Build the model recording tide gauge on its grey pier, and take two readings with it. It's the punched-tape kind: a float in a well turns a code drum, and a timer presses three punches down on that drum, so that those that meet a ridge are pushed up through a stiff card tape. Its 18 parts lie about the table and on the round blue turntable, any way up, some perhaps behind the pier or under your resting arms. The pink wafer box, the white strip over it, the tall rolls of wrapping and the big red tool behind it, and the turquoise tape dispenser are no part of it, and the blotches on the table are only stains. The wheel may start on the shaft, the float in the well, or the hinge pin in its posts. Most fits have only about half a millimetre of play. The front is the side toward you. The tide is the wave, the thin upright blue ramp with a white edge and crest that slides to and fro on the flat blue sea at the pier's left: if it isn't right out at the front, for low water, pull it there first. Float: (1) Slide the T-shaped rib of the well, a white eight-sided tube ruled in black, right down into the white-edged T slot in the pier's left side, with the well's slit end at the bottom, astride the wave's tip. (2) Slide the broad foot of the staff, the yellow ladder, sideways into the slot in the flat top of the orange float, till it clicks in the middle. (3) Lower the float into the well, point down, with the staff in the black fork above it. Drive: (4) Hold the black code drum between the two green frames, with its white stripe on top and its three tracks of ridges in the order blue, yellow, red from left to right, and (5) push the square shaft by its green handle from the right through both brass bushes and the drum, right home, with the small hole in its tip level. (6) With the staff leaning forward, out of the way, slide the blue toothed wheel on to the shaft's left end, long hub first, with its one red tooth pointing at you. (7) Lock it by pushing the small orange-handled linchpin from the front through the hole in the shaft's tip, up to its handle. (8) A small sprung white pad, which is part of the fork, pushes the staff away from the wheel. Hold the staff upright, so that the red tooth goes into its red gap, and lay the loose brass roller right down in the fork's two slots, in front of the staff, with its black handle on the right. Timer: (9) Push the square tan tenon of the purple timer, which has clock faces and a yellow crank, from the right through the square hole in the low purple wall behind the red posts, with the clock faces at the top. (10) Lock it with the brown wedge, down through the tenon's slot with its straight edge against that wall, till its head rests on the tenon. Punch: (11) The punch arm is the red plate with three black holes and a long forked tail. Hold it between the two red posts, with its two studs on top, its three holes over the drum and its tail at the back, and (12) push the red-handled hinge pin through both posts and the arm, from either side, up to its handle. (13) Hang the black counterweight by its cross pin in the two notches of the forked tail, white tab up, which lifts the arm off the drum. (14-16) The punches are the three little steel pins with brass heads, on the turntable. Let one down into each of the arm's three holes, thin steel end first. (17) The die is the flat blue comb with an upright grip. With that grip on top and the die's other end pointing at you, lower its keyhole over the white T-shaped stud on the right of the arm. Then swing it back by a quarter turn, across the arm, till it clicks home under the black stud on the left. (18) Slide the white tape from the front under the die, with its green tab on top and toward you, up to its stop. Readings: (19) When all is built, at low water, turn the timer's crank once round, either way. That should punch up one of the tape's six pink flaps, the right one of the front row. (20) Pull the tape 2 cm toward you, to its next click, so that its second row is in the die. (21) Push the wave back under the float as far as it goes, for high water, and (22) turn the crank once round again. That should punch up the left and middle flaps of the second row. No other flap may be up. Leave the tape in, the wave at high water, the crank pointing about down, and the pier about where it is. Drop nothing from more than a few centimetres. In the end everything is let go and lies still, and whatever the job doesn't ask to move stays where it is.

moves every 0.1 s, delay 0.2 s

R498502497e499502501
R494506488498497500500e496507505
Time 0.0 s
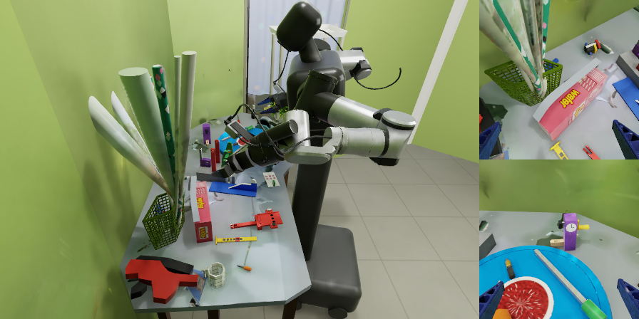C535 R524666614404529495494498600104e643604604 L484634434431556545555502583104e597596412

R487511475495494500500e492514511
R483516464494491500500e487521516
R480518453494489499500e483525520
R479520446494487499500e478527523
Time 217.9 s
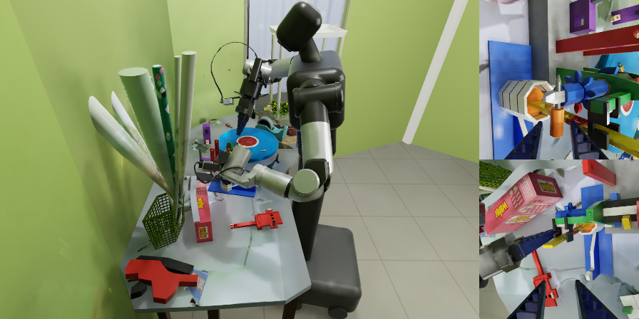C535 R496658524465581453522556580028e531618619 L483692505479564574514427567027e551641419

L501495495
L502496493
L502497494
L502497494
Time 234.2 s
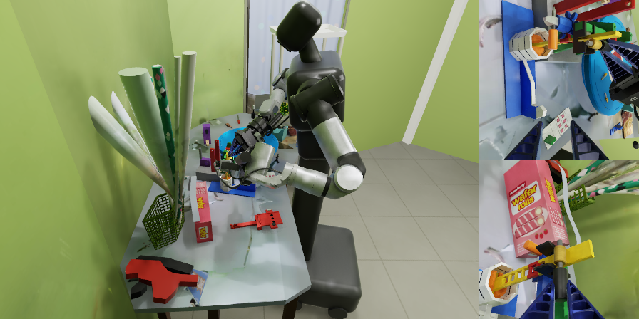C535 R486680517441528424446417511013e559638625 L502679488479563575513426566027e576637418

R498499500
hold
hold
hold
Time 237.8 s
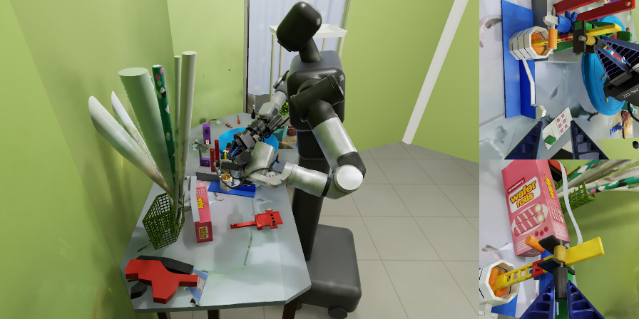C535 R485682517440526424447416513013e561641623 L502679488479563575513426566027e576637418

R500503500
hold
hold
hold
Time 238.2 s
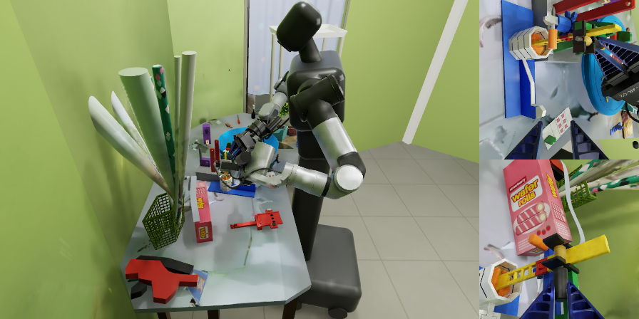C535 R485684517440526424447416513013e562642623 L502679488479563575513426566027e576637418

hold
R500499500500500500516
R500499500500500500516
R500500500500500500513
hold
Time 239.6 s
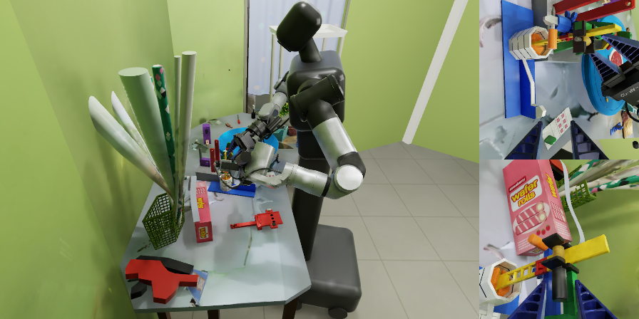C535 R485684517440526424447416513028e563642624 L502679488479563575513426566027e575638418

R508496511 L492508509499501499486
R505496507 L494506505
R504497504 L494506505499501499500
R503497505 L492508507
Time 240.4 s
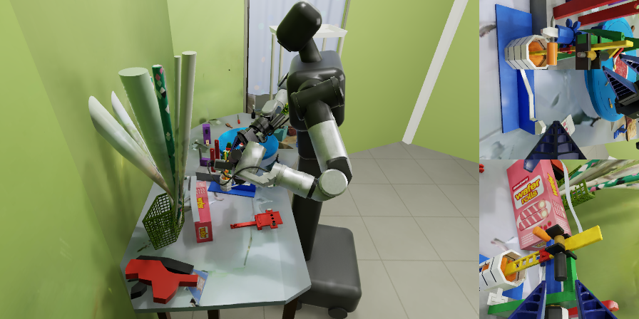C535 R490682523440526424447416513028e568639627 L496684495483565574514427567000e566642419

R501498502 L494507506499501499500
L494506506499501499500
L495506506
L495507505499501499500
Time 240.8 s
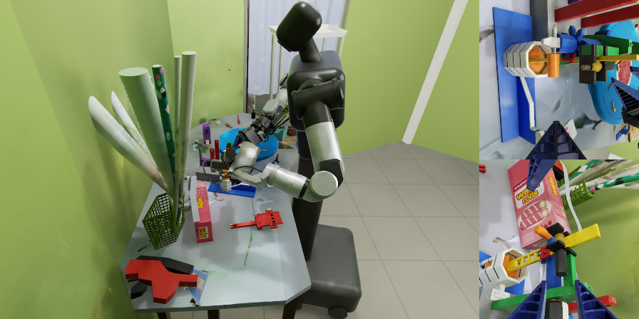C535 R491681524440526424447416513028e569639628 L493686498485566574514428568000e561643421

L495506505
L496505504499501499500
L497505504
L497505503
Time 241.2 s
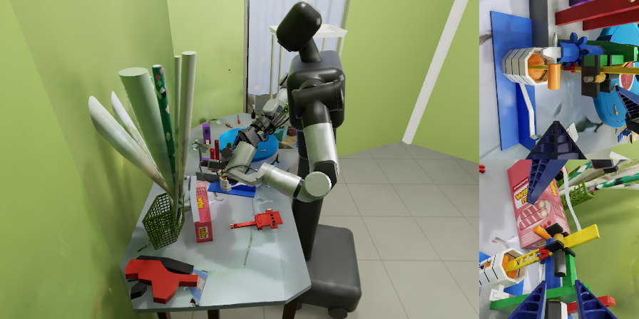C535 R491681524440526424447416513028e569639628 L491688500487567573514428568000e557645422

L497504503500501499500
L497504503
L498503503
L498503502
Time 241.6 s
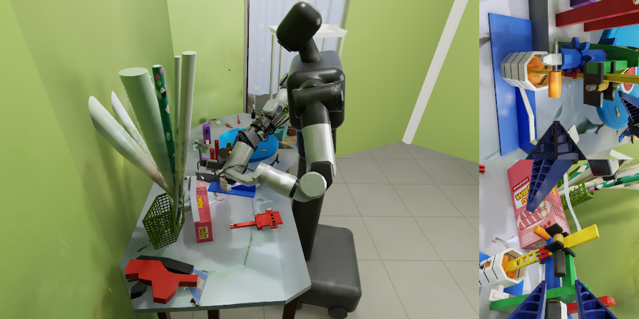C535 R491681524440526424447416513028e569639628 L490689501488567573515428568000e555645423

L497503501
L498503501
L498503502
L497503502
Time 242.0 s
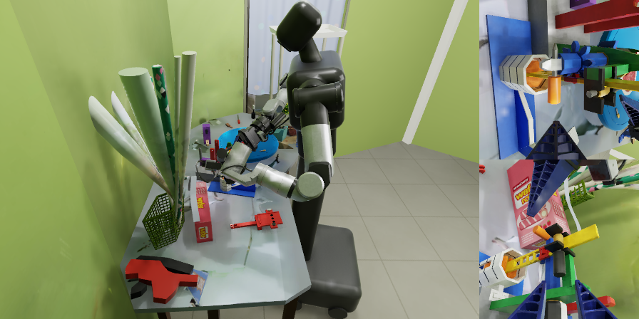C535 R491681524440526424447416513028e569639628 L489690502488567573515428568000e553646423

L497503502
L498503502
L498503502499500499500
L497502502
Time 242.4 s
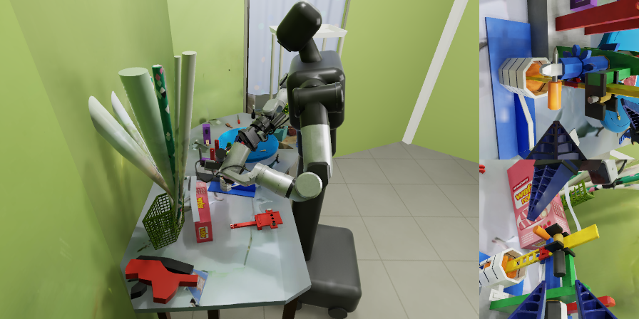C535 R491681524440526424447416513028e569639628 L489691503489567573515428568000e552646424

L497502501
L498503500
L499503500
L500502500
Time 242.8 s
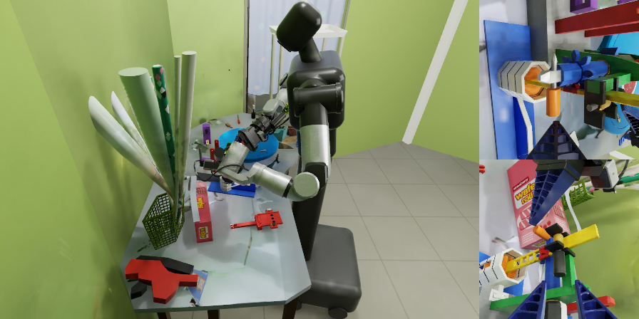C535 R491681524440526424447416513028e569639628 L487691504489567573514428568000e551647425

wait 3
L499501500
L498501500
L497501500
L497500500
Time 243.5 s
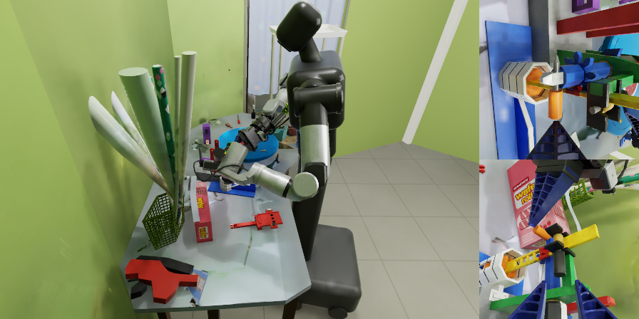C535 R491681524440526424447416513028e569639628 L487692504489568573514429569000e550647425

L497500501
L498500501
L497500500
L497499500
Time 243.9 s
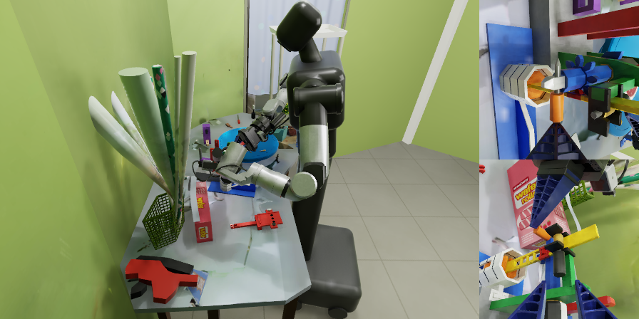C535 R491681524440526424447416513028e569639628 L486692504489568573514429569000e549647425

L500500500
hold
hold
hold
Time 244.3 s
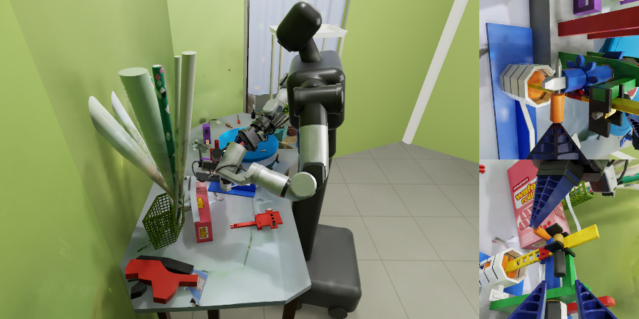C535 R491681524440526424447416513028e569639628 L486692504489568573514429569000e549647425

hold
L504494493
L509488487
L511481478
L511476472
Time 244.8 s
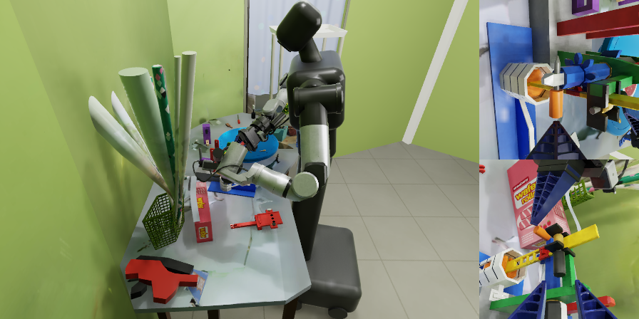C535 R491681524440526424447416513028e569639628 L488690502489567573514428568000e552645423

L508472467
L506469465
L504472468
L503476473
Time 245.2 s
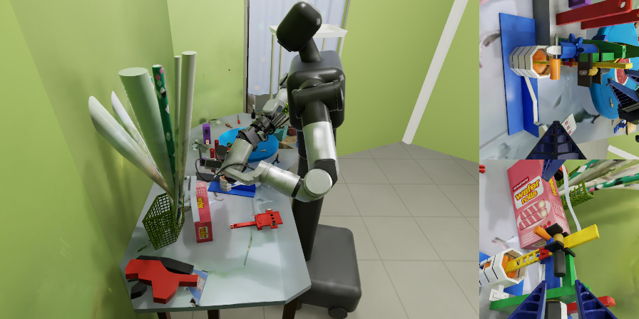C535 R491681524440526424447416513028e569639628 L491678489489567573514428568000e556639417

L502487485
L501497495
hold
hold
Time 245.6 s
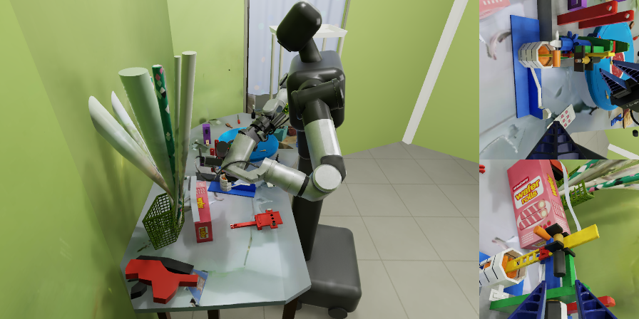C535 R491681524440526424447416513028e569639628 L492672482489568573514429569000e557635413

hold
L497502503499501501500e496500500
L488507513498502504500e488502502
L476512527497503509500e478505505
L469514538495505514500e470506507
L467512547495507517500e464504509
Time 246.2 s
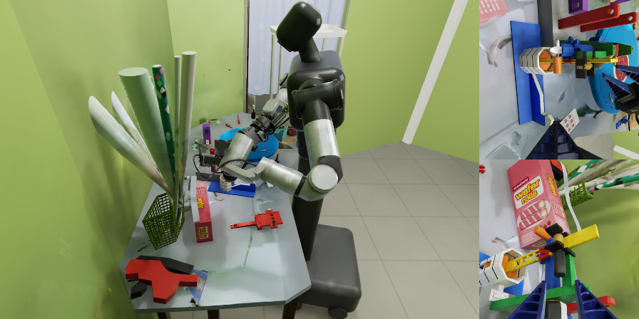C535 R491681524440526424447416513028e569639628 L487675488485569571520432570000e553636414

L468507553496509520500e462502511
L474503552496511521500e464500511
L481499547497511519500e468498510
L488497538498509515500e475497508
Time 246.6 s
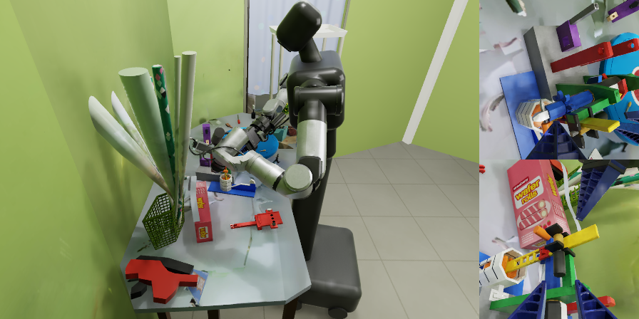C535 R491681524440526424447416513028e569639628 L473679507473568568546447571000e540637418

L494497524499505509500e485498505
L499498510500502504500e494499502
hold
hold
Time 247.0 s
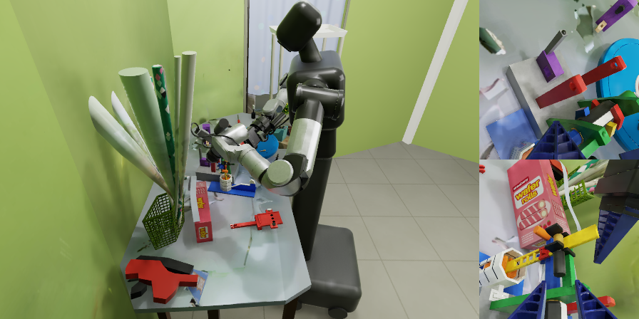C535 R491681524440526424447416513028e569638628 L470678518469565570559456567000e532636421

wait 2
R506495502
R513490503
R519486503500500500530
R522484504500499500530
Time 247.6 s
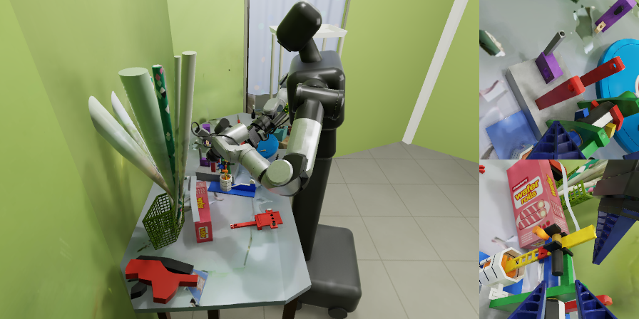C535 R493679524440526424447416513028e570637630 L470678518469565570559456567000e532636420

R514490502499499500517
R504497500
hold
hold
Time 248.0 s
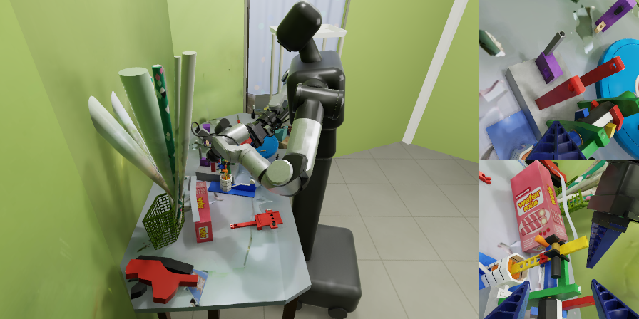C535 R498675526441526424447416513057e573634633 L470678518469565570559456567000e532636420

hold
R497497500501499502500e497498501
R489491503505495509500e493494503
R479483507510489518500e489489506
R472480513515485524500e486485508
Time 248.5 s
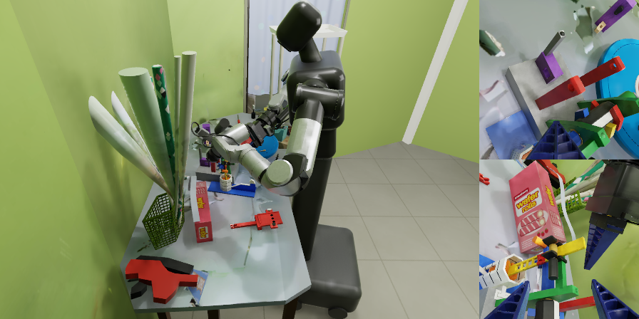C535 R497673525442525422451413509057e571632634 L470678518469565570559456567000e532636420

R469482519520482526500e484482508
R468487526523482525500e484480508
R467491533525485523500e486480507
R470493535523488518500e488481506
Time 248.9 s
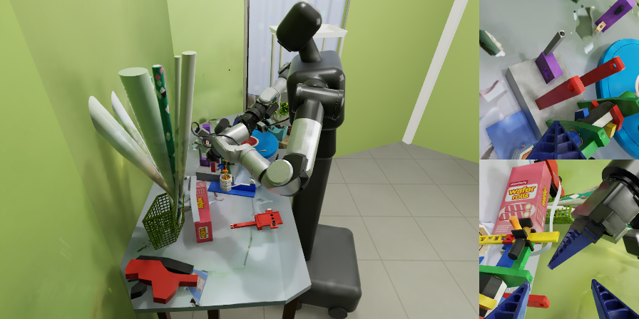C535 R486666532455528415488404475057e566626636 L470678518469565570559456567000e532636420

R475496532520492513500e490484505
R483497522513496508500e494490503
R492498509505499503500e498496501
R498500502
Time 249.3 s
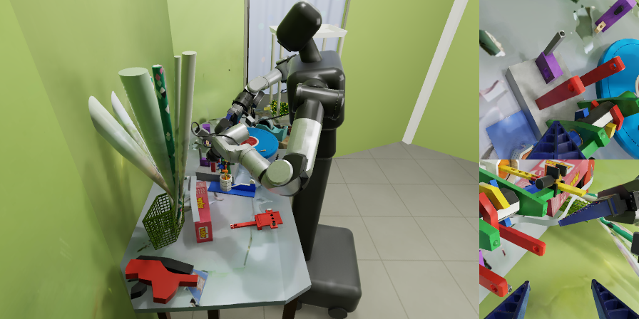C535 R477664544459543419511415449057e562620638 L470678518469565570559456567000e532636420

R499500501
hold
hold
R497503503502499501500e499500499
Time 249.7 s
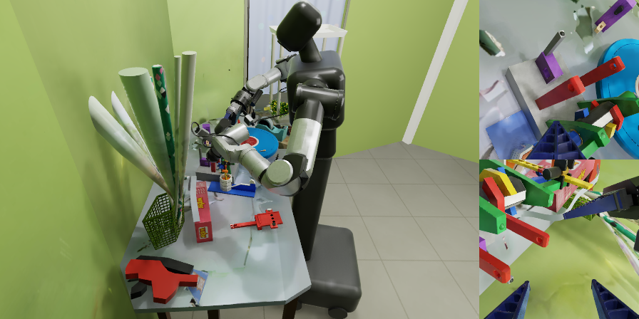C535 R476664544459543420512415448057e561619638 L470678518469565570559456567000e532636420

R490512512508498502500e494500498
R480523524515497504500e487499496
R470531538522495505500e481498494
R465537553528495503500e476496492
R460537568531497501500e473494491
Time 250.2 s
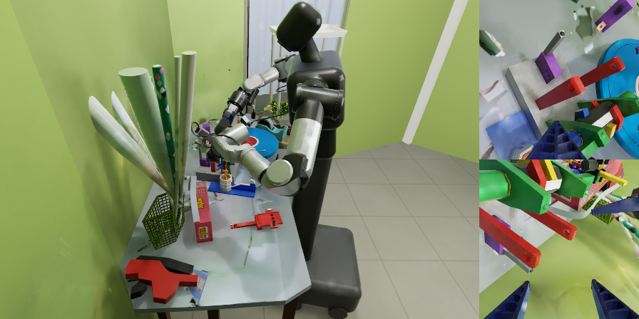C535 R469673553461557428519429433057e557619637 L470678518469565570559456567000e532636420

R461532578532498499500e472492489
R466525585532500497500e472491488
R472515586530502495500e474489488
R481507582527503493500e476489488
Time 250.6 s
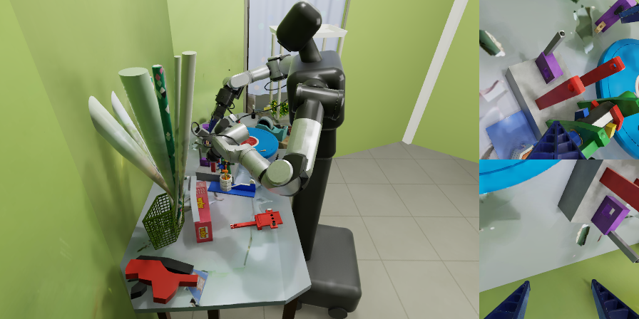C535 R455687585464585461522467408057e546616633 L470678518469565570559456567000e532636420

R489499570522504493500e480490489
R495496553516504494500e485492492
R497496531509503496500e490494494
R499498511503501498500e496498497
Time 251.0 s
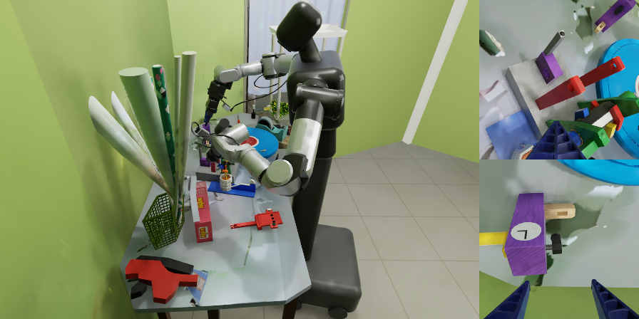C535 R450689615472596493516497401057e539612629 L470678518469565570559456567000e532636420

hold
hold
hold
hold
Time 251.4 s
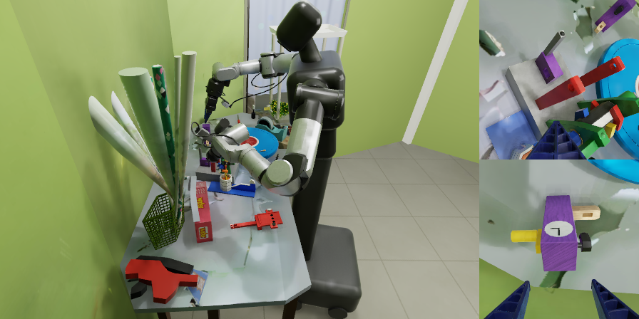C535 R449688618474596496515500401057e537612628 L470678518469565570559456567000e532636420

R499505500
R499509500
R498512500
R498514500
R498511500
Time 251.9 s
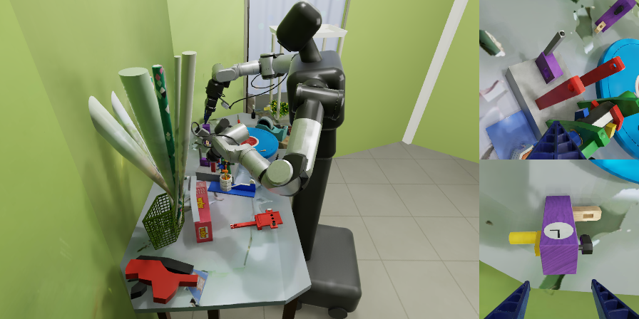C535 R449691617474596496515500401057e536613627 L470678518469565570559456567000e532636420

R498511501
R497512500
R499508500
R499507500
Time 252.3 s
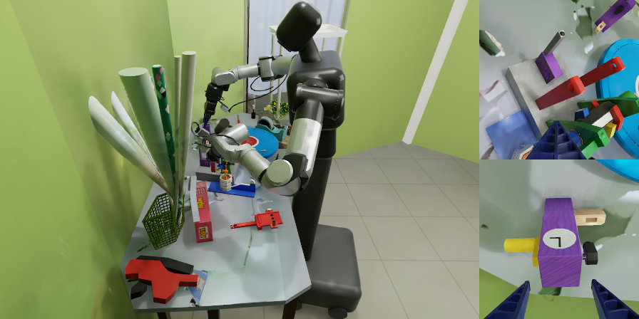C535 R447695617474596496515499401057e535615625 L470678518469565570559456567000e532636420

R498508500
R499507500
R499505501
R499503500
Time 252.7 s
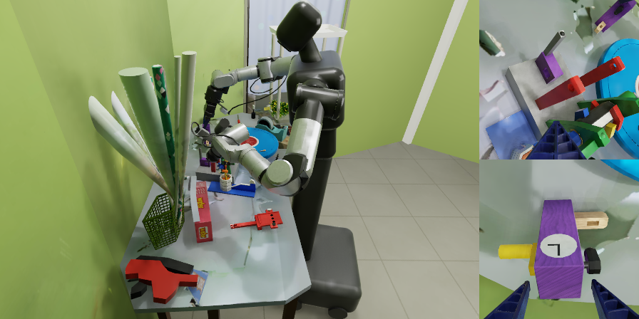C535 R447698617474596496515499401057e534616623 L470678518469565570559456567000e532636420

hold
R500500500500500501460
R500500500500500501460
R501500500500500500460
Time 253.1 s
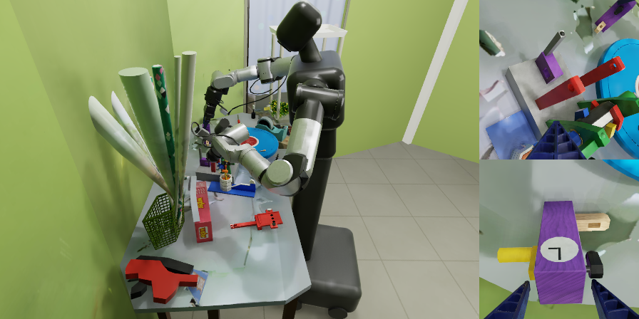C535 R446699617474596496515499401043e533616623 L470678518469565570559456567000e532636420

R500500500500500500465
R500500500500500500465
R500500500500500500465
R500493500
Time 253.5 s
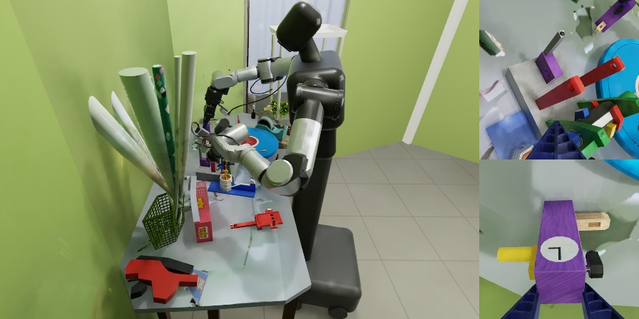C535 R447699617474596496515499401036e534616623 L470678518469565570559456567000e532636420

R500486500
R498477499
R497473498
R497482498
R498493498
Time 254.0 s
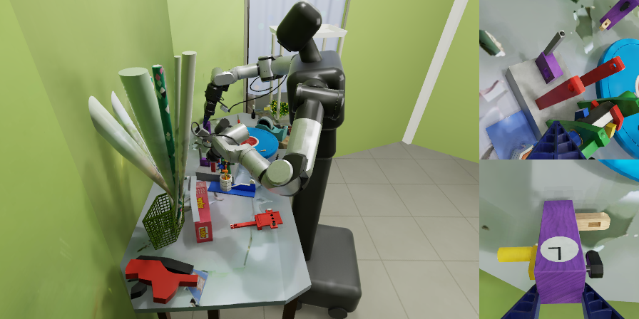C535 R447691618474597496514500401036e534614625 L470678518469565570559456567000e532636420

R499499499
hold
hold
R499499498
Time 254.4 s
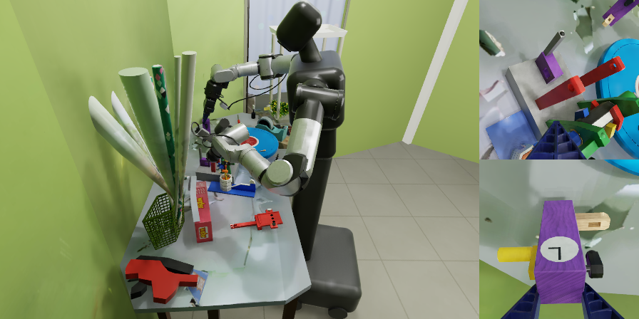C535 R447690617474596496514500401036e534612625 L470678518469565570559456567000e532636420

hold
R499499497e499499500
R498498491e498498498
R496496484500501500490e495497497
R495495476500502500490e493496495
R495494469500503500490e491495493
R496494464499503500490e490493492
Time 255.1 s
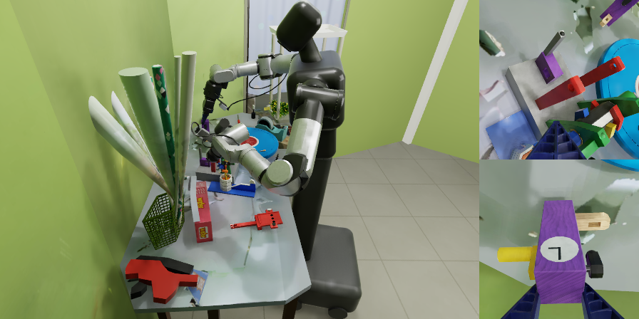C535 R445689611474596496512499401036e533611624 L470678518469565570559456567000e532636420

R497493460499503500490e489492491
R499493457500504499490e488491489
R502494456501504499490e487490488
R505495457501504500490e488488489
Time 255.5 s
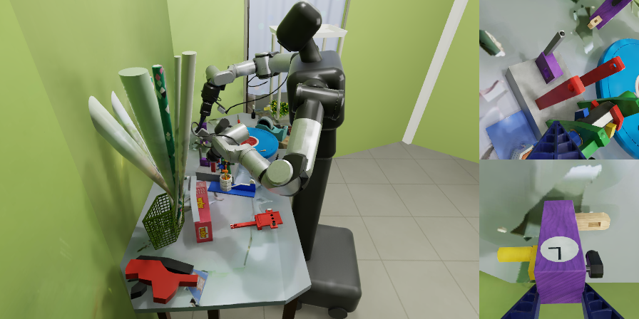C535 R444687595474597496504497400036e529608621 L470678518469565570559456567000e532636420

R508497460501505500490e489488489
R510497461501505500490e489488488
R513498465501505500490e490487488
R515500470501505500490e491487489
